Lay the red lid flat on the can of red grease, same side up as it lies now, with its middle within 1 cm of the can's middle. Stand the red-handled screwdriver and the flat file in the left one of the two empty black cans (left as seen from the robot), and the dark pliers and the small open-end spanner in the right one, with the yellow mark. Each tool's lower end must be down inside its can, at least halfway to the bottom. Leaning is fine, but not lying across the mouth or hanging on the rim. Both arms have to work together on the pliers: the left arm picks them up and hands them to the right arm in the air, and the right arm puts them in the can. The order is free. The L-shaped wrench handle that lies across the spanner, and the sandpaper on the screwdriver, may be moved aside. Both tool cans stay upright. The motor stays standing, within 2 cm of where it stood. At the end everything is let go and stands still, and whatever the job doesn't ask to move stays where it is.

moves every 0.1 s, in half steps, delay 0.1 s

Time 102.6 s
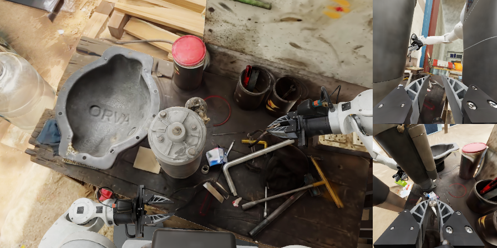C571 R558712313421561505526526593009e619649236 L490733261598482503500484401027e399699200

hold
hold
R498498504500502500492e500498500
R494494519500508502492e498494504
R488488538502514502492e495488513
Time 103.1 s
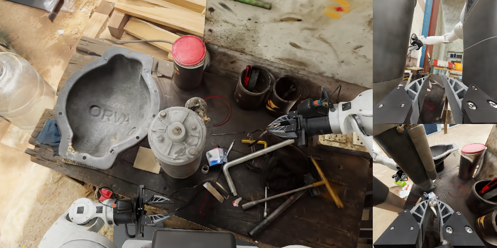C571 R558711314420560507527525593009e619649236 L490733261598482503500484401027e399699200

R486482554502520500492e494482517
R486478568500526500492e491478523
R489478578500532500492e487472526
R496480583498536496492e485466528
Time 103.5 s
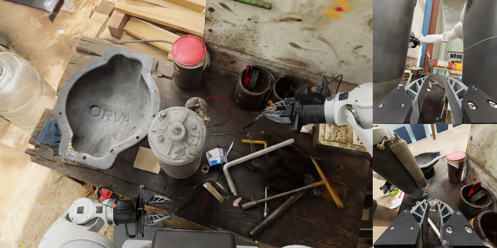C571 R555708327422559521543525587009e618645240 L490733261598482503500484401027e399699200

R502480584497540494492e481462528
R510484585497542492492e479458531
R519488576493542489492e475458531
R528490569490542485492e473456529
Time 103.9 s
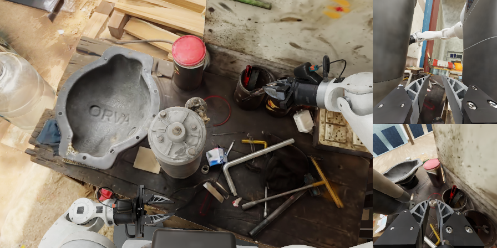C571 R557705345435563543569526568009e614638245 L490733261598482503500484401027e399699200

R537494558488542481492e469454528
R544498545486542480492e467454526
R546498533486540480492e466454522
R551498520485536478492e466456520
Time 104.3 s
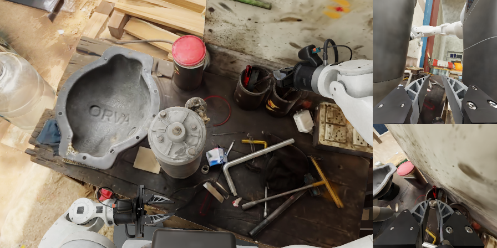C571 R566705356459574553590522538009e608630250 L490733261598482503500484401027e399699200

R552496510485532476492e468458516
R548492500487530477492e467462514
R542490495488526479492e471466509
R535490490488520481492e473472509
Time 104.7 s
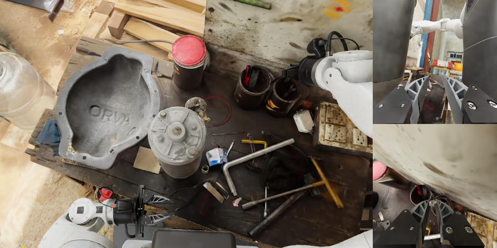C571 R577705357485585551599510512009e602622253 L490733261598482503500484401027e399699200

R531490490490516485492e477476507
R525492491493512489492e482482504
R514492496497506492492e490490503
R506496499e496496500
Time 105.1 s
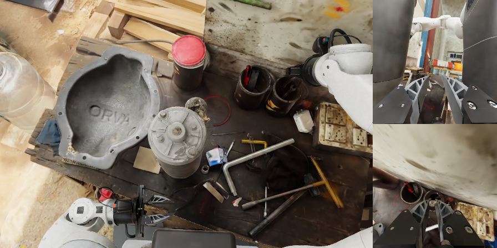C571 R583704354498589546600501501009e598618254 L490733261598482503500484401027e399699200

hold
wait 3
R500510496
R497522494
R499530494
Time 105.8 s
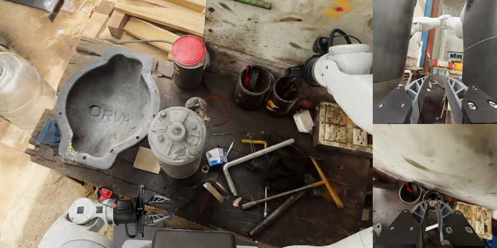C571 R583705354500589546600500501009e598618254 L490733261598482503500484401027e399699200

R499534494
R499534494
R499534492
R501534492
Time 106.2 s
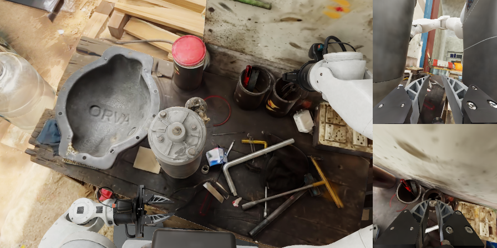C571 R582711353500589546600500501009e599619255 L490733261598482503500484401027e399699200

R501528494
R502528496
R502530498
R502534496
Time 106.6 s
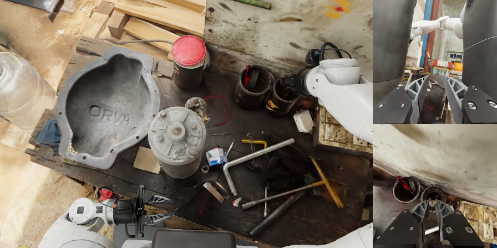C571 R582716352500589546600500501009e599621257 L490733261598482503500484401027e399699200

R500534498
R500534498
R500534498
R500532498
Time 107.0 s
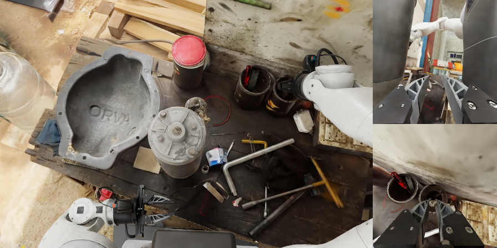C571 R582722352500589546600500501009e599623259 L490733261598482503500484401027e399699200

R500528500
R500528500
R500530500
R500532500502500500492
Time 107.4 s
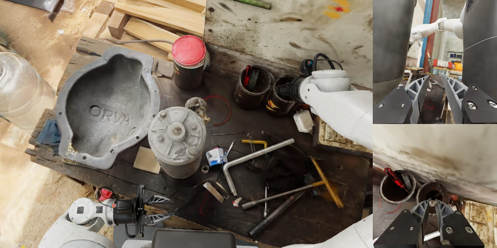C571 R582728352500589546600500500009e599626261 L490733261598482503500484401027e399699200

R500532500
R500532496
R498532496
R498532500
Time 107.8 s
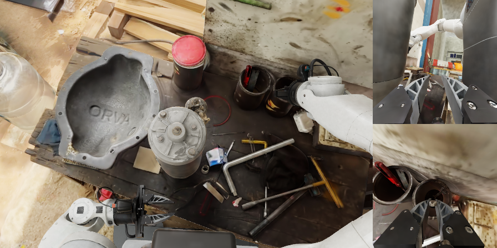C571 R582734352500588547600500500009e599628263 L490733261598482503500484401027e399699200

R498528500
R500516500500500500514
R498506502500500500511
R498500504502500500508
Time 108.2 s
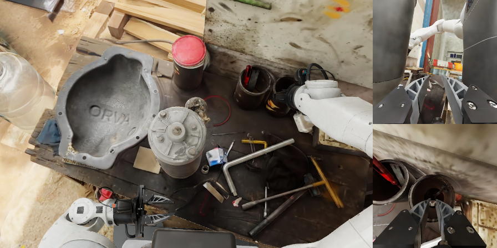C571 R582738351500588547600500500016e599630264 L490733261598482503500484401027e399699200

hold
hold
hold
R499490494500500500507
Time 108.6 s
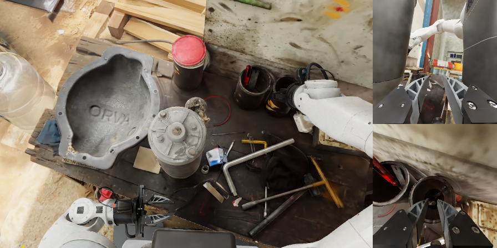C571 R582738352500588547600500500020e599630264 L490733261598482503500484401027e399699200

R499478490500500500507
R501470492
R501470492
R501470490
